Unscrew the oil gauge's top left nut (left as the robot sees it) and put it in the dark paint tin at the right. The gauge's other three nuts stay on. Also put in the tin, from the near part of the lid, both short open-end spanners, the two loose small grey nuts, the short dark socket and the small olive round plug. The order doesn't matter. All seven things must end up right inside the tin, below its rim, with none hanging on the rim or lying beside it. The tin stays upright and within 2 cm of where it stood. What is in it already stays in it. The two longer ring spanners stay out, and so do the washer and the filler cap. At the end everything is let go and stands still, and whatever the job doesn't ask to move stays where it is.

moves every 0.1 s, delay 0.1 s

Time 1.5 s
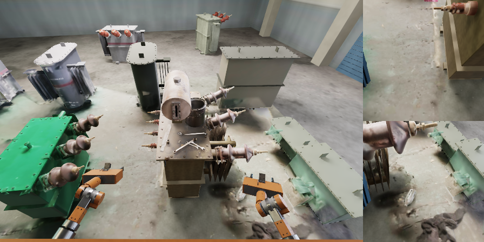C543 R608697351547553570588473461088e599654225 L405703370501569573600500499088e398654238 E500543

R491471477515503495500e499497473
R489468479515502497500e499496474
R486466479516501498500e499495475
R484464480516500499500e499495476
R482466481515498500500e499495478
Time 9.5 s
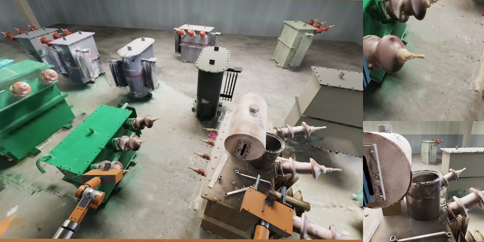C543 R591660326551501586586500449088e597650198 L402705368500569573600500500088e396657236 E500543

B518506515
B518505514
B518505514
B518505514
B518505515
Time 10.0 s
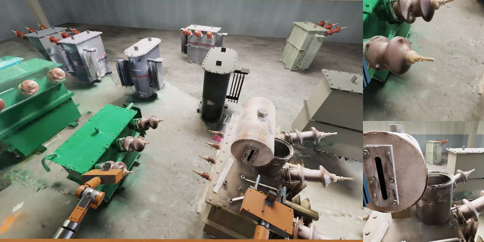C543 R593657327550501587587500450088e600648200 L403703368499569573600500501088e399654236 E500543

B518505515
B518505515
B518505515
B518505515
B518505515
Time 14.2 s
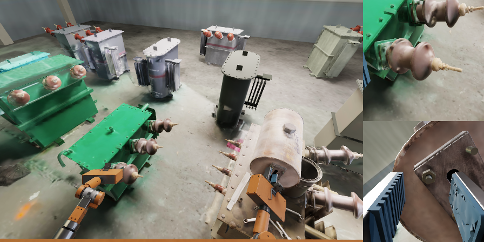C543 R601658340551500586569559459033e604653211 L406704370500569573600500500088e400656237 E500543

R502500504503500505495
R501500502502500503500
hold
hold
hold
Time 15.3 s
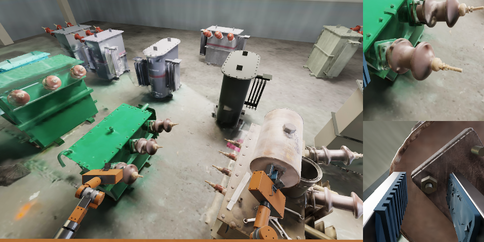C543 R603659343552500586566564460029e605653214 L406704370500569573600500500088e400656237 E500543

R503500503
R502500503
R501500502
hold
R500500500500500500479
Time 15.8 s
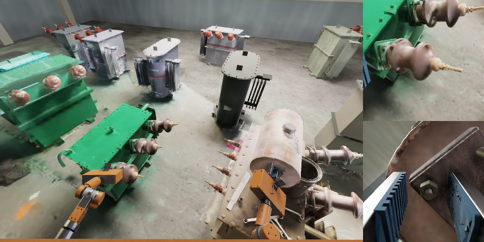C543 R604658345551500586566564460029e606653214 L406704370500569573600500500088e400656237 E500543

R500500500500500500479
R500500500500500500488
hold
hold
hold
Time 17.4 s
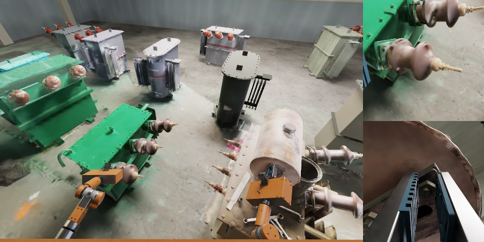C543 R603659345551502586540411478013e606653214 L406704370500569573600500500088e400656237 E500543

R498500495498500496490
R498500496500500500504
R499500497
R498500496500500500490
R498500496
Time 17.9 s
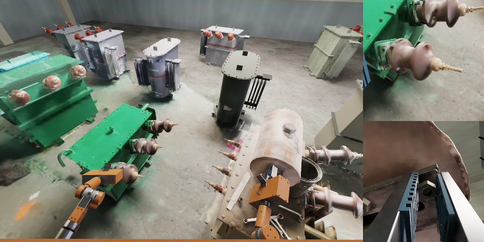C543 R603659344551501586529406484013e606653213 L406704370500569573600500500088e400656237 E500543

R498500497500500500504
R498501497497500495500
R498501496494500490490
R499500497495500491490
R499500497494500490504
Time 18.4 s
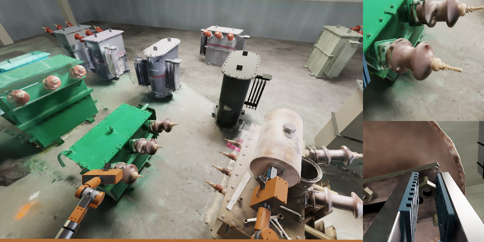C543 R602659342551501586520403489012e605653212 L406704370500569573600500500088e400656237 E500543

R499500496492500488500
R500500497495500492490
R499501497495500491490
R499501497493500487504
R499500498495500491500
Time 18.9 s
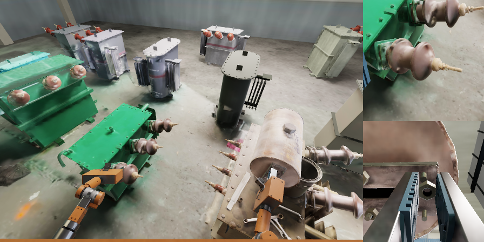C543 R601659340551501586500400501012e605652210 L406704370500569573600500500088e400656237 E500543

R499500497495500492490
R499500496493500490490
R500501498496500494504
hold
R500500500500500500490
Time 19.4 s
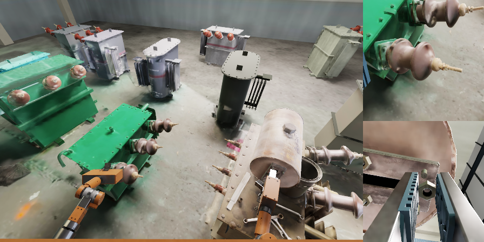C543 R601659339551501586485402510013e605652209 L406704370500569573600500500088e400656237 E500543

hold
R500500500500501500504
R505503497500501501500e503499498
R517508489498501504490e516495491
R532515478495502506490e530489483
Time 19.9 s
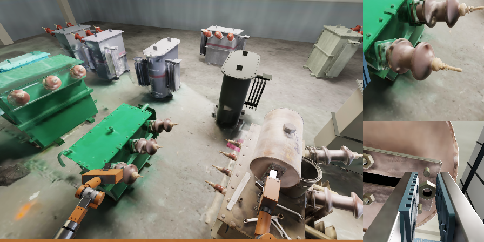C543 R602660338552503586487401511013e607651208 L406704370500569573600500500088e400656237 E500543

R543518469493503507504e542483477
R548518462492503509500e550476474
R547516458491502510490e555468473
R542512458490502510504e555463475
R534509459489501510500e552461480
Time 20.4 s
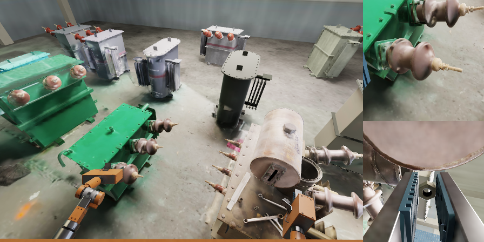C543 R627670317553528580508404528013e632637196 L406704370500569573600500500088e400656237 E500543

R526504462490500508490e548459484
R519501468491499507490e540463489
R511500476493499505504e529470493
R506500485495499503500e517483497
R503500495498499501490e507493499
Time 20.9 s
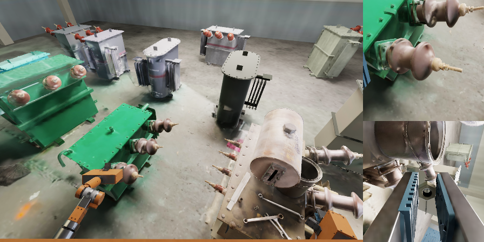C543 R635671302548545575519411541013e651622189 L406704370500569573600500500088e400656237 E500543

hold
R500500500500501500504
hold
R500501500500500500490
hold
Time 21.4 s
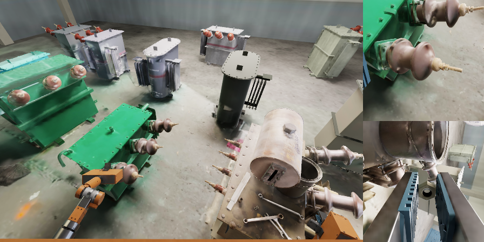C543 R636671301547546575520412542013e652620189 L406704370500569573600500500088e400656237 E500543

R500500499500500499504
R504501502500501499500e499503502
R518506508498504497490e499507508
R536510516496507492490e498513516
R551511523494510490504e497519524
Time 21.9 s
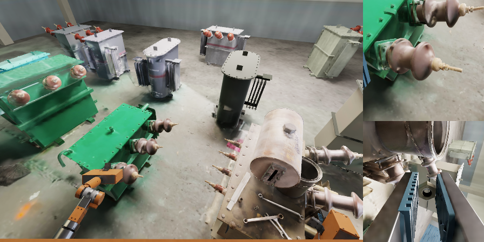C543 R641673303552546572518412543013e652622192 L406704370500569573600500500088e400656237 E500543

R564512527492514490500e496522532
R574511528491517491490e496524540
R579510527489519494490e495524548
R577509524487521498504e494523555
R570510522486522505500e494520562
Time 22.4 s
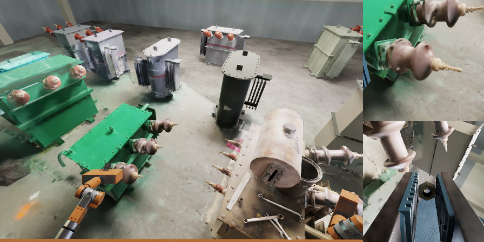C543 R679680316577548542520419555012e650633212 L406704370500569573600500500088e400656237 E500543

R558512521486520512490e494515566
R542513521487517518504e494509568
R522514523489514525500e495503569
R502513530492509530500e495496569
R485510536495503532490e495491564
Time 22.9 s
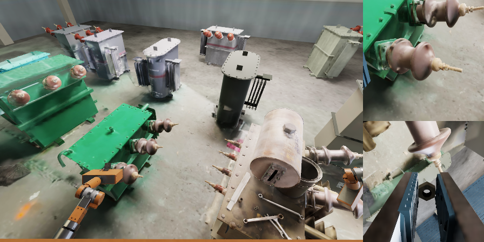C543 R701688326562579502561450562013e647638246 L406704370500569573600500500088e400656237 E500543

R471502544500499534504e495486561
R461494548503495533500e496483555
R457487548505493530490e496481548
R458481546507492527490e497481541
R464479538508492521504e497484531
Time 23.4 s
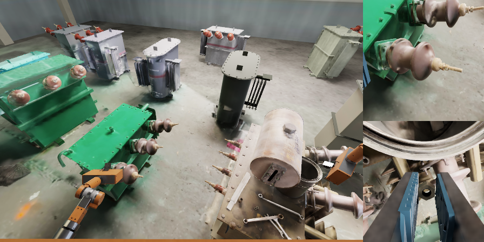C543 R682687350505600506574492567012e645631275 L406704370500569573600500500088e400656237 E500543

R472481529507493515500e498488521
R483489516504496509500e499492513
R495496505e499497505
hold
hold
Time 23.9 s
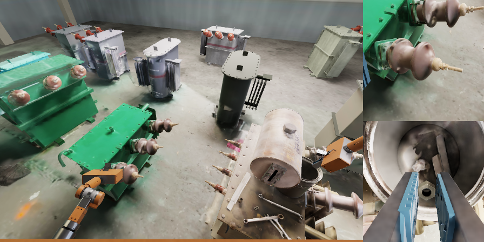C543 R672680360484598515569500573013e644626284 L406704370500569573600500500088e400656237 E500543

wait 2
R500504500
R500508500
R499510500
R499512500
R499513501499499500500
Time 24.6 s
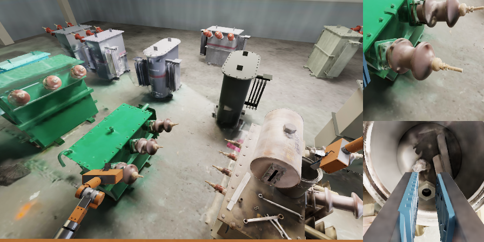C543 R672683361484598515569501573013e643627284 L406704370500569573600500500088e400656237 E500543

R499513500
R499512500
R499512500
R499513500
R499513500
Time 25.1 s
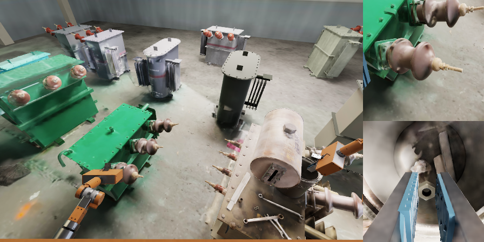C543 R671690361483598514568501573013e642627284 L406704370500569573600500500088e400656237 E500543

R498513500
R498512501
R499512500498500498500
R500513499497500497500
R500513499497500497500
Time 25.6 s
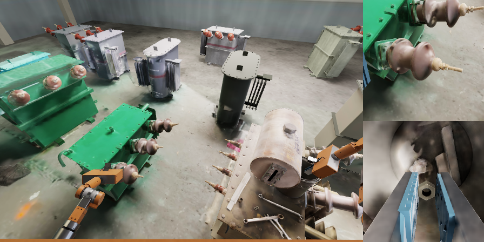C543 R671697361485598512568501573013e641628285 L406704370500569573600500500088e400656237 E500543

R500513500497500497500
R500513500497500497500
R500512500497500497500
R499512500497500497500
R499512500497500497500
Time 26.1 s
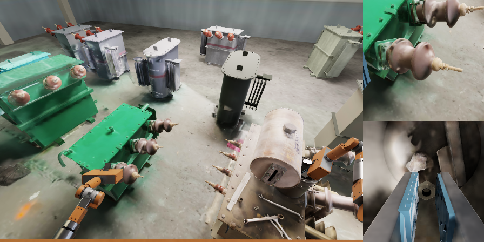C543 R671704361491599506568501573013e639627287 L406704370500569573600500500088e400656237 E500543

R500513499497500496500
R500512499496500496500
R499510500496500497500
R500508501497500497500
R500505500499500498516
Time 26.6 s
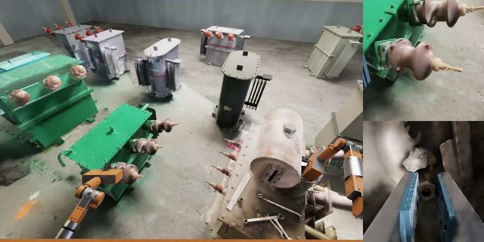C543 R671710361498600500568502573013e638626290 L406704370500569573600500500088e400656237 E500543

R499501500500500500515
R500500499500500500508
hold
hold
hold
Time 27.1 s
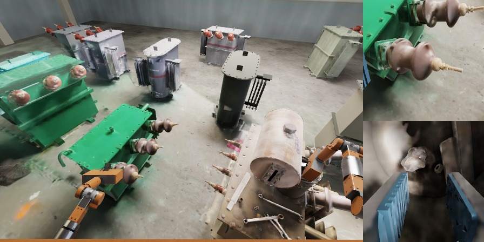C543 R671711361499600499568501573027e637626291 L406704370500569573600500500088e400656237 E500543

R500497501501500501500
R499494501502500502500
R499491501503500503500
R499489501503500504500
R499489501504500504500
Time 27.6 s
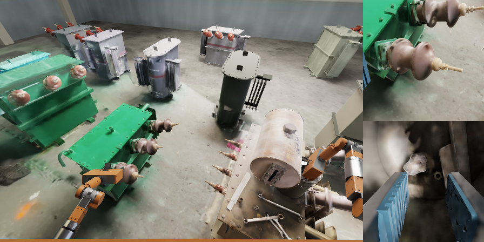C543 R670707361494600503568501573027e638627289 L406704370500569573600500500088e400656237 E500543

R499489501504500504500
R500489500504500505500
R500488501505500506500
R500489500504501504500
R501489500503501503500
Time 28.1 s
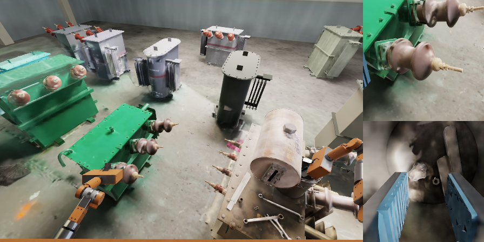C543 R669701362486598511568501573027e640628286 L406704370500569573600500500088e400656237 E500543

R501488499502500502512
R502488499501500500512
R502488500500500499510
R501488499500500500505
R501489499
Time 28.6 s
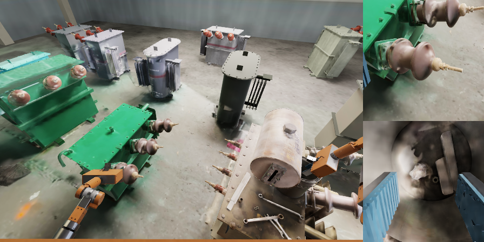C543 R670695362484598513568501573043e641628285 L406704370500569573600500500088e400656237 E500543

R502488499
R501490499
R501492500
R501496500
hold
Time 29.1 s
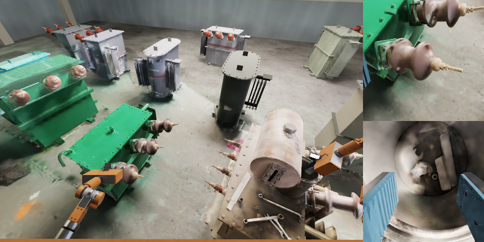C543 R670690361484598513568501573044e642627285 L406704370500569573600500500088e400656237 E500543

hold
hold
R503499501501500499500e502500498
R512496502503502496500e507500493
R524491504505504493500e513500486
R532486505507504490500e520499479
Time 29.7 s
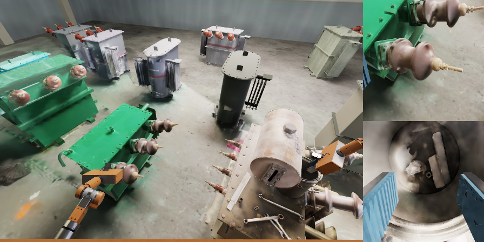C543 R674688363488598517570496572044e644627282 L406704370500569573600500500088e400656237 E500543

R533482506510504488500e524498472
R529480505511503488500e528496465
R520480503511501490500e531492462
R507483500511499492500e533488458
R491490494509498495500e534483456
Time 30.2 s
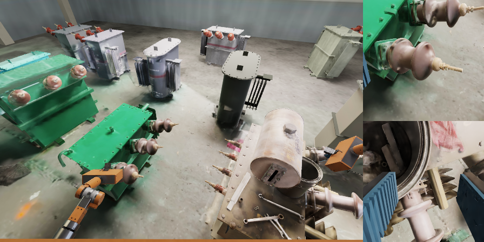C543 R687677367507592538570468564044e658624265 L406704370500569573600500500088e400656237 E500543

R477500484506496500500e533478455
R466509475504495504500e531474456
R458519462500496508500e529471457
R454524450496498511500e525468461
R453526442494500513500e522467465
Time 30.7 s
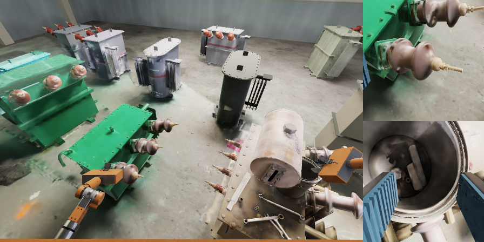C543 R666681353495589546571470564044e675610241 L406704370500569573600500500088e400656237 E500543

R459526438492502512500e518467470
R466522439491503511500e515470476
R474517447491504510500e511475481
R482511459493504508500e507481487
R490507475495502504500e504489493
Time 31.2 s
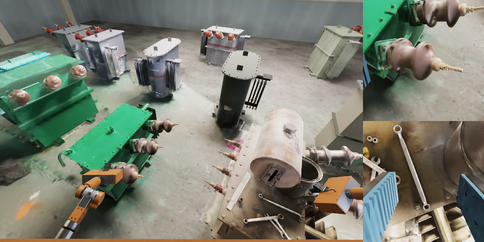C543 R648691324478591534578495562044e683597229 L406704370500569573600500500088e400656237 E500543

R497503490e501496498
hold
hold
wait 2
R502503501501501500500e500501499
R505509502502503499500e499503498
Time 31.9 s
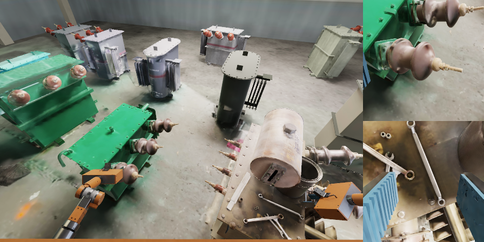C543 R647691322477592533579497562044e683595227 L406704370500569573600500500088e400656237 E500543

R509516502503506498500e497506496
R512523502505509497500e496509494
R514528500506511497500e495511492
R514531496507511498500e493512489
R512533492509511499500e492513487
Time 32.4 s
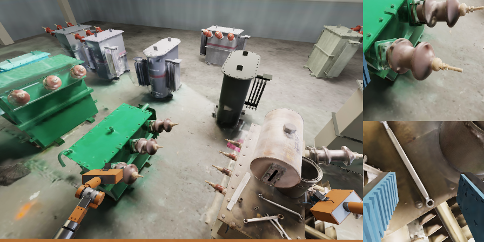C543 R654702324488589545587488548044e681598224 L406704370500569573600500500088e400656237 E500543

R509533487510510499500e491514484
R504531481509508501500e490514482
R496530475509506503500e489513480
R490526471510505505500e488512478
R484523464509503507500e488509476
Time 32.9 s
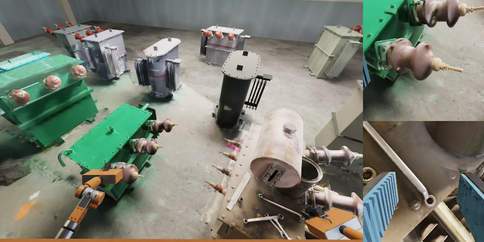C543 R657717316496578563594481530044e676605215 L406704370500569573600500500088e400656237 E500543

R478520460507501508500e488507477
R474516459506499509500e489505478
R472513456504498509500e489504478
R473509460503498509500e490502480
R477507465501497508500e492502484
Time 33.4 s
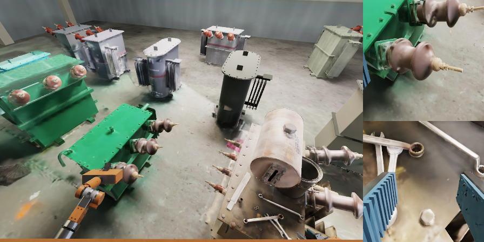C543 R644725296484567573596493528044e670608204 L406704370500569573600500500088e400656237 E500543

R482505473500498507500e494501488
R490502484500499504500e496501493
R496501493e499500497
hold
hold
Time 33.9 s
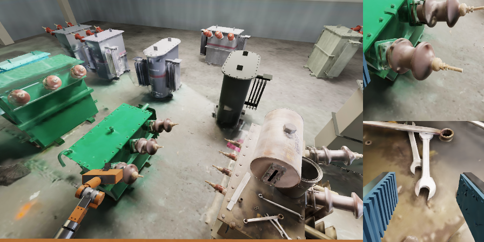C543 R638726286476565573595500531044e668609199 L406704370500569573600500500088e400656237 E500543

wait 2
R499504501
R499507503
R498508505
R497510505
R497511505
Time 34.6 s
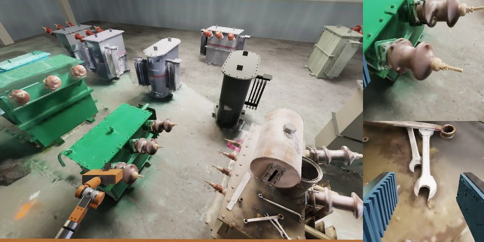C543 R637730288477565573595500531044e666612200 L406704370500569573600500500088e400656237 E500543

R497510505501501500500
R497510506
R497511505
R497510505
R497510505
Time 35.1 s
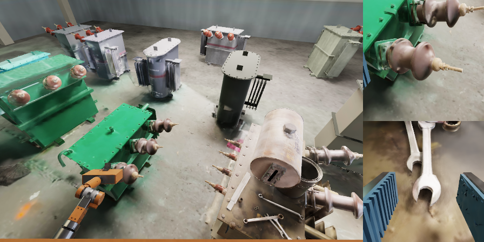C543 R636735290477564573595500530044e664617202 L406704370500569573600500500088e400656237 E500543

R498510505
R498509505
R498508504
R499507503
R499504502
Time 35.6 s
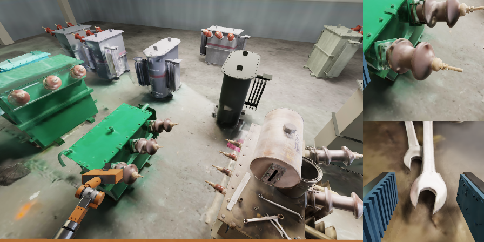C543 R635740292477564573595500530044e661621205 L406704370500569573600500500088e400656237 E500543

hold
R500500500500500501460
R500500500500500500460
R500500500500500500466
R500500501500500500474
